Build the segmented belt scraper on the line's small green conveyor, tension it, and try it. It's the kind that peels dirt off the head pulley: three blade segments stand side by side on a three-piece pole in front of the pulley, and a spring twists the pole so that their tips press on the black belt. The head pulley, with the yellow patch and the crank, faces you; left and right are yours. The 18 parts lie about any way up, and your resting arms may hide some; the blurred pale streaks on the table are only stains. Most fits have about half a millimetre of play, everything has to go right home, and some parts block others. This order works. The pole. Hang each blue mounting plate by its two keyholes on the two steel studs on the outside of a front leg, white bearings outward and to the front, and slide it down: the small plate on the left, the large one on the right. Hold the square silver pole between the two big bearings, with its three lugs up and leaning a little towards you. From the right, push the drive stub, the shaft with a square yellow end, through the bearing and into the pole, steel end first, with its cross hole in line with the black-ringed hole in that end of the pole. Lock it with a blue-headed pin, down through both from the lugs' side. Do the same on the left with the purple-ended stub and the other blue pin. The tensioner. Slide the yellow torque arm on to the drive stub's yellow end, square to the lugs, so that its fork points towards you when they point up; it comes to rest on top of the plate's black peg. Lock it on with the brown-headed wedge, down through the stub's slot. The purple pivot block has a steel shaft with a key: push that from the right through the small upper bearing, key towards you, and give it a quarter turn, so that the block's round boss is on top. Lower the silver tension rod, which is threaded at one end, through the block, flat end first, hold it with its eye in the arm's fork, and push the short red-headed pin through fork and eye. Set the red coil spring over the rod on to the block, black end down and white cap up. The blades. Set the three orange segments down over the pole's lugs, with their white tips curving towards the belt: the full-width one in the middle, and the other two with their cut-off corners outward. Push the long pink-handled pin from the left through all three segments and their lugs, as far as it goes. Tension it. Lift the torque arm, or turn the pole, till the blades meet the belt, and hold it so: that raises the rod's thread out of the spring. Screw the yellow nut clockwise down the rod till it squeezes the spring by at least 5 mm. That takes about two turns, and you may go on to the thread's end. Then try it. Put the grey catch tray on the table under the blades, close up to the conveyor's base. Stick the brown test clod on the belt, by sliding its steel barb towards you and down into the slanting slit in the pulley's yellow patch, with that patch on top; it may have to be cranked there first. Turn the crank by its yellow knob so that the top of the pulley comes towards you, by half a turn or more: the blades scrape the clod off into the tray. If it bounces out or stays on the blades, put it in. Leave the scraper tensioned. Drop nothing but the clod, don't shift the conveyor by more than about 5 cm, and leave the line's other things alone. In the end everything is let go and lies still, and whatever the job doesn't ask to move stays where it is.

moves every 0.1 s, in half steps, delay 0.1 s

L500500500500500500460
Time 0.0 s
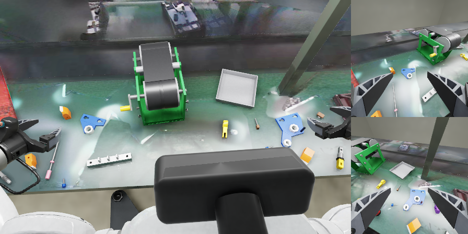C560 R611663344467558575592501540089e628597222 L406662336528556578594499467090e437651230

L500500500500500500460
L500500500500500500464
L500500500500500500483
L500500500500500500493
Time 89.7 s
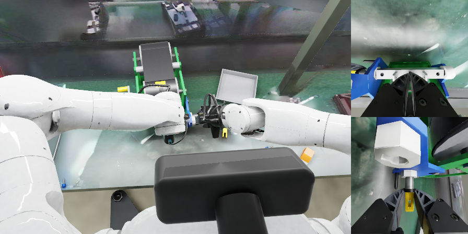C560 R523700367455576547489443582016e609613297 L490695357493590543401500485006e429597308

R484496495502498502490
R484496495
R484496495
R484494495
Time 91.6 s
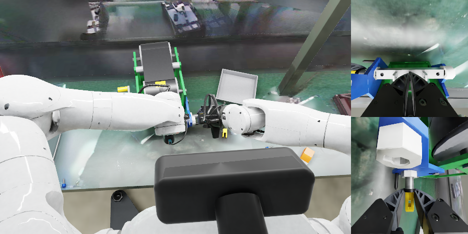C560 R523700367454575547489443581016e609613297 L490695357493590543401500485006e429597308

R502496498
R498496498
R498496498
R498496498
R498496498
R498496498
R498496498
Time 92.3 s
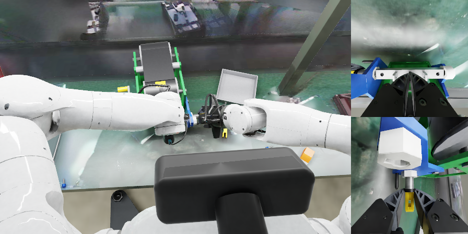C560 R523700367454575547489443581016e609613297 L490695357493590543401500485006e429597308

hold
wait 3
R500500500500500498490
hold
hold
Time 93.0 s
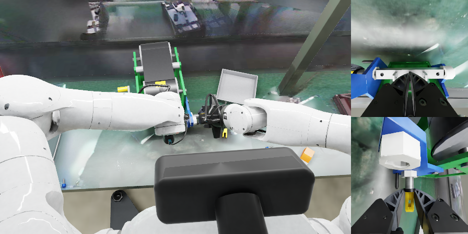C560 R523700366454575547488443581016e610613297 L490695357493590543401500485006e429597308

hold
hold
R498502502496500498490
R498502502494500498490
R498502502
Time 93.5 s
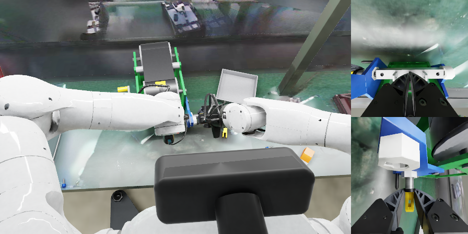C560 R523700366455577546488444582016e609612297 L490695357493590543401499485006e429597308

R498502500496500500490
R498502498500502500490
R498500498
R498498498506500502490
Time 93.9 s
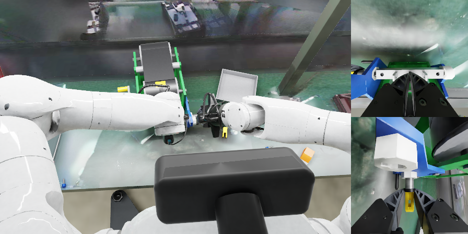C560 R523700366455577545488445583016e609612298 L490696357493590543401499485006e429597308

R496498500508500503490
R494498500508500503490
R494498502506500502490
R494500502
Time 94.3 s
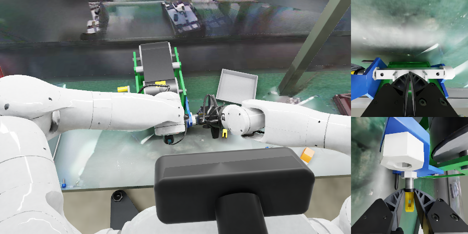C560 R522700366455575548488441580016e609613297 L490695357493590543401500485006e429597308

R492500501
R492502501498500500490
R490502499496500500490
R490500497494498502490
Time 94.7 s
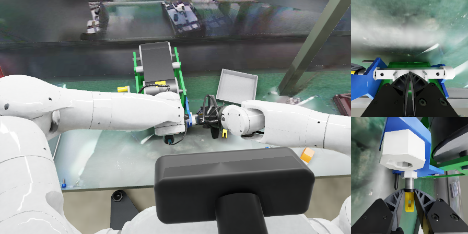C560 R522700366455575548488441580016e609613297 L490695357493590543401500485006e429597308

R488500495492498501490
R488498495492500501490
R488496495
R488496497502498502490
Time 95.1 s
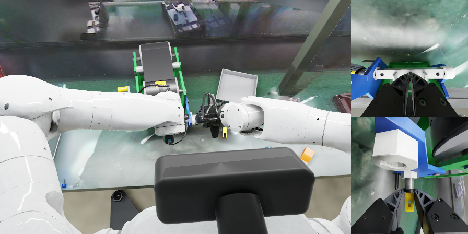C560 R522700366456578545488445583016e608613298 L490695357493590543401500485006e429597308

R488498499506498502490
R488498499506498502490
R490498499
R490498497
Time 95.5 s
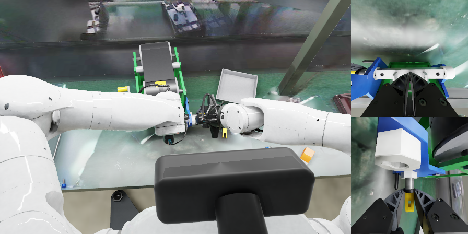C560 R522700366456577547488444582016e608613298 L490695357493590543401500485006e429597308

R490498497
R490498497
R490498497
R490498497
R490498497
R490498497
R490498497
R490498497
R490498497
R490498497
R494498498
R498498500
R502498500
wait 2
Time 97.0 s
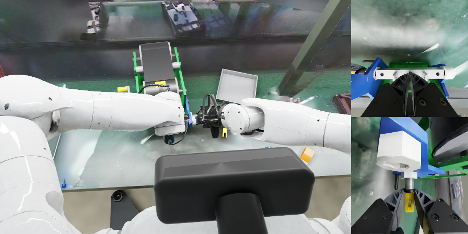C560 R522700366455576547488443581016e609613297 L490695357493590543401500485006e429597308

hold
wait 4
R500500500502502498490
hold
hold
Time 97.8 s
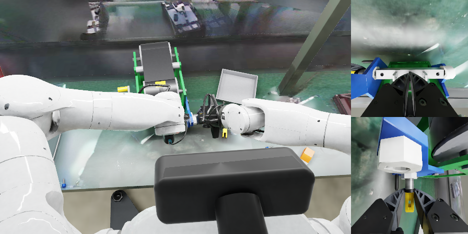C560 R523700366456576548488442581016e609613297 L490695357493590543401500485006e429597308

hold
hold
R498502500494500500490
R496502502490500499490
R496502502492500499490
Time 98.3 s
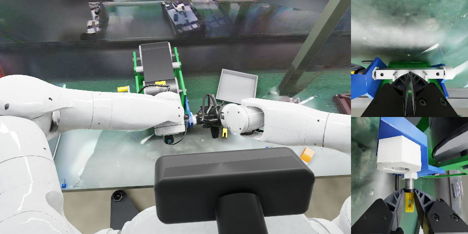C560 R522700366456577546488444582016e608613298 L490695357493590543401500485006e429597308

R496502500496500500490
R496502498500500500490
R494500496504500500490
R492498497510500501490
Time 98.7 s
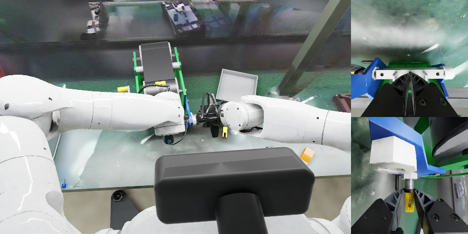C560 R522700366457578545488446583016e608613298 L490695357493590543401499485006e429597308

R492496497512500503490
R496496500510500503490
R494496502508498501490
R494500502
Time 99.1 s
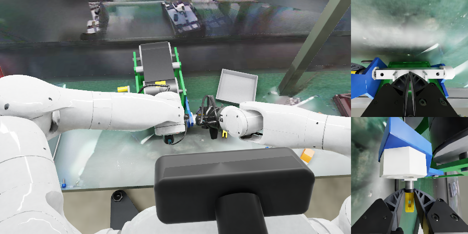C560 R522700366456574551489440579016e608614297 L490695357493590543401500485006e429597308

R492502501
R492504499496500500490
R492504497492500499490
R490502495488500499490
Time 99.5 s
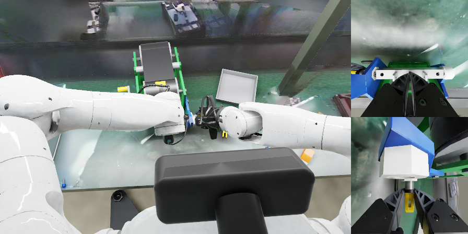C560 R521700366456575550488440579016e608614297 L490695357493590543401499485006e429597308

R494500494486500499490
R498498496490498499490
R496496498494498500490
R494498500502500502490
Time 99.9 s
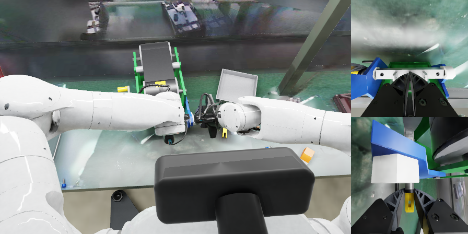C560 R521700366457578545488446583016e607613299 L490695357493590543401500485006e429597308

R494500502510500503490
R496500500508498503490
hold
hold
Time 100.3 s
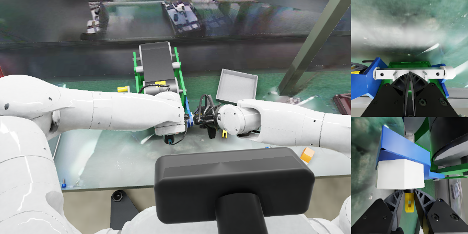C560 R520700366456576548488442581016e607614298 L490695357493590543401500485006e429597308

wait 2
R496500500
R490500499
R490500499
R488500497
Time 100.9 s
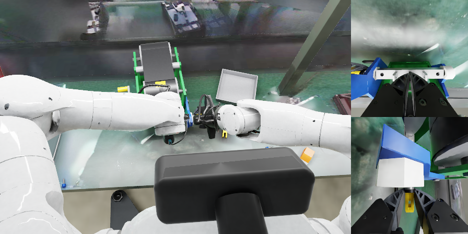C560 R519700366456576548488442581016e607614298 L490695357493590543401500485006e429597308

R488500497
R488500497
R492500499
R494500500
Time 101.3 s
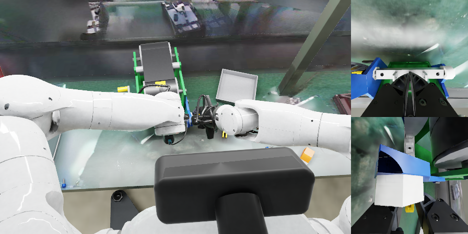C560 R518700366456576548488442581016e606614299 L490695357493590543401500485006e429597308

R496500500
R496500500
R496500500
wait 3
L500500500500500500516
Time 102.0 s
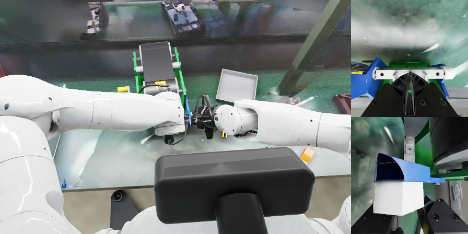C560 R518700366456576548488442581016e606614299 L490695357493590543401500485006e429597308

L500500500500500500516
L502500498500500500512
hold
hold
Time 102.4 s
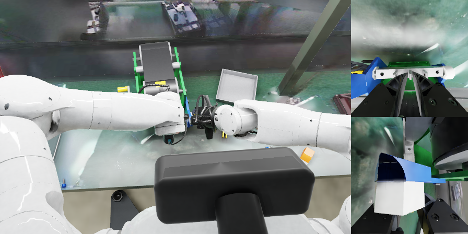C560 R517700366456576547488442581016e606614299 L490695357493590543401500485020e429597308

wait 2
L502490494
L503480488
L503480492
L501478492
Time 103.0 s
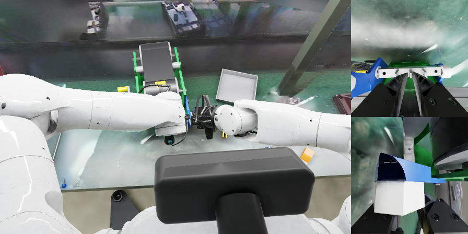C560 R517700366456576547488442581016e606614299 L490693356493590543401499485020e428596308

L501474490
L503470490
L503472490
L501472488
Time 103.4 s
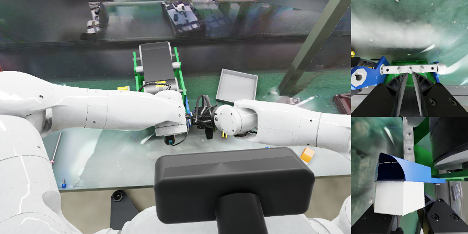C560 R517700366456576547488442581016e606614299 L491689354493590543401499485020e427594307

L501480492
L500490498
hold
hold
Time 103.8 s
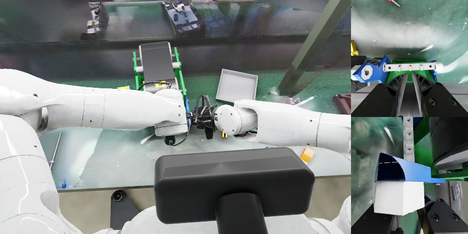C560 R517700366456576547488442581016e606614299 L491686352493590543401499485020e426593307

hold
L498500498498496498500e496502498
L495506490491490491500e487510491
L492516477483482485500e475522482
L484522471474472478500e464534471
L481526462466464471500e455542460
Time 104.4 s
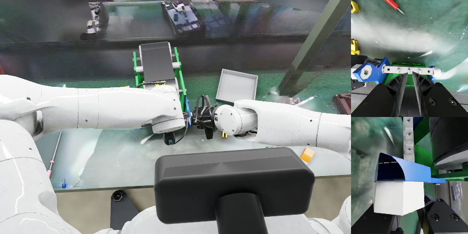C560 R517700366456576547488442581016e606614299 L490687349496594535403505475020e422595304

L473522460462456467500e446546450
L467518457459450463500e441546437
L459508461459444459500e438542425
L446498470461440455500e434536413
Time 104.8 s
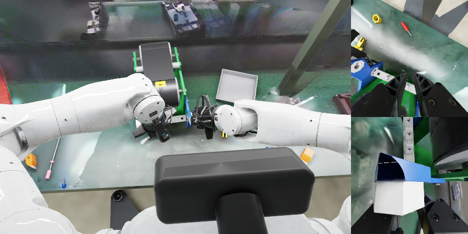C560 R517700366456576547488442581016e606614299 L486689341514599509419517444020e412603294

L433484479463438455500e435526405
L416472492467436455500e440512399
L404458503475438458500e444498397
L387446511481438460500e450484398
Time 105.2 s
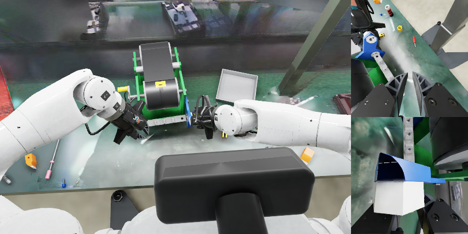C560 R517700366456576547488442581016e606614299 L474683337546589498458520412020e400607275

L380434519489442465500e457470404
L372424524494446471500e465458413
L376414527500452476500e472450424
L384410527506458480500e479446434
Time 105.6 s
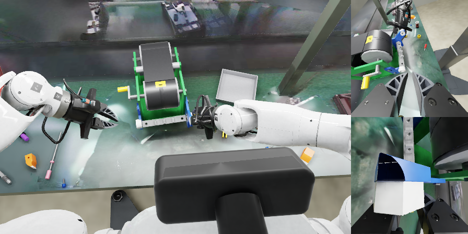C560 R517700366456576547488442581016e606614299 L451667342565575514500519402020e391601258

L398412524507464485500e484446447
L414418520507472488500e491448459
L433430517507480490500e494456471
L451444514506486494500e498468480
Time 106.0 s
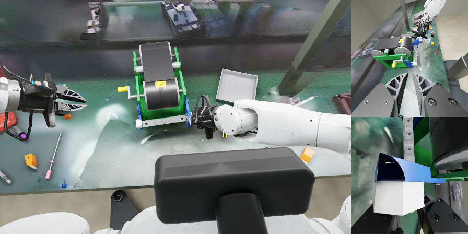C560 R517700366456576547488442581016e606614299 L433648347568565533524522406020e388591248

L471464512506490498500e499480488
L487486507e500492494
hold
L500504498
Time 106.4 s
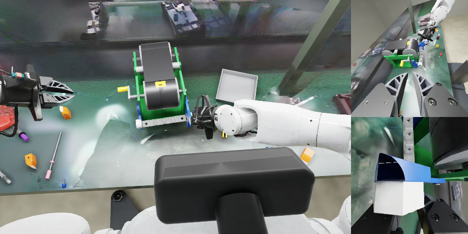C560 R517700366456576547488442581016e606614299 L428642349567563539530525408020e388587245

hold
hold
L502500504500498498500e500504502
L503498514502494494500e500506502
L504498526503488488500e500508504
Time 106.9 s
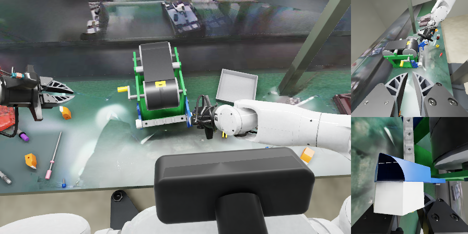C560 R517700366456576547488442581016e606614299 L428642349568562540531525408020e388587245

L501498540503480482500e502510506
L496494554506474478500e502512506
L489492563506468474500e501514508
L479496571506460470500e501516508
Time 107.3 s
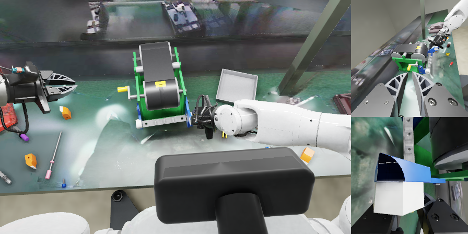C560 R517700366456576547488442581016e606614299 L428640359568551553549522415020e388589247

L466502574504454470500e501516510
L452516573500450470500e503518512
L437528569496446470500e503520514
L423542564492442471500e503520516
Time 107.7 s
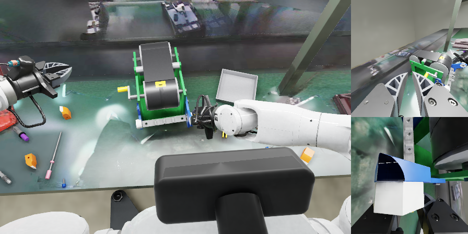C560 R517700366456576547488442581016e606614299 L420641374555535576578510439020e389593249

L410558555488440473500e505520518
L403576541486438475500e504520520
L396590524482436479500e504520520
L397606504475438480500e506518521
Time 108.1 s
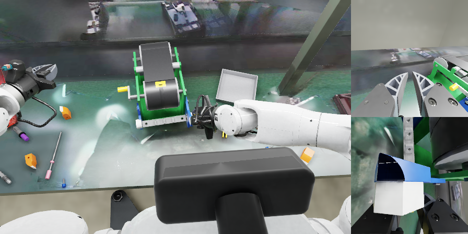C560 R517700366456576547488442581016e606614299 L400653384523535591597489480020e389596252

L397616484471438484500e506518521
L405620463469440488500e506516521
L416620445467444489500e506514521
L425618430465448491500e506512521
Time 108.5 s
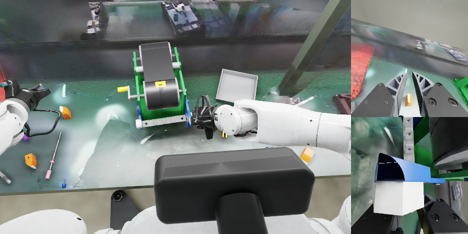C560 R517700366456576547488442581016e606614299 L378677379487553584594478528020e391600256

L438608421466452493500e506512521
L450596416466458495500e507510519
L460584415466462497500e507510519
L468568417470466500500e507508517
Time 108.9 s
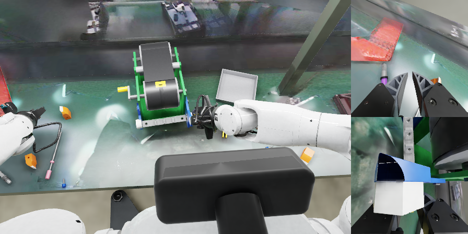C560 R517700366456576548488442581016e606614299 L365699362465573559577486563020e392602260

L478556426474474500500e505506514
L484542441480480498500e503504510
L489526457484486499500e503502508
L494514473490492501500e502502506
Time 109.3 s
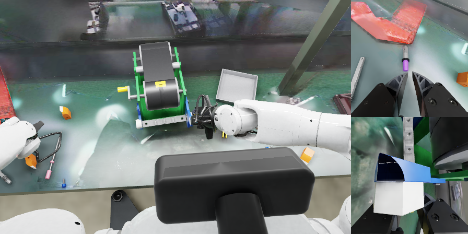C560 R517700366456576548488442581016e606614299 L361710348457582538564498577020e393603262

L497506492e502502504
hold
hold
hold
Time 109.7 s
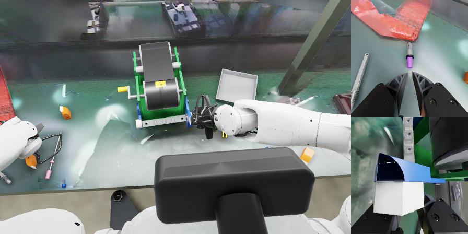C560 R517700366456576548488442581016e606614299 L361711346455582535562500578020e393603263

hold
L492504505496500496520
L483506511495500492520
L481502517495500492512
L485502517495500492500
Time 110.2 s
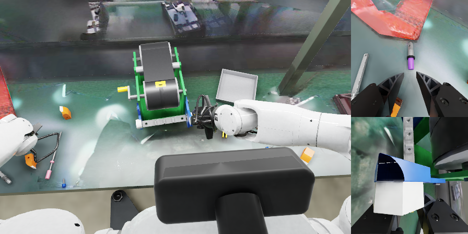C560 R517700366456576548488442581016e606614299 L359712346459585532562501578039e394604264

L489502517497500492500
L489502515496500494500
L491506513
L493506512500500498500
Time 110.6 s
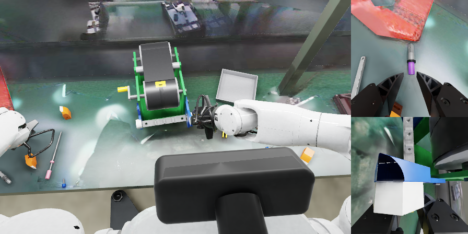C560 R517700366456576548488442581016e606614299 L356713349463588529562501578040e395605268

L495508508498500496500
L493508508
L495506510
L497506508498500498500
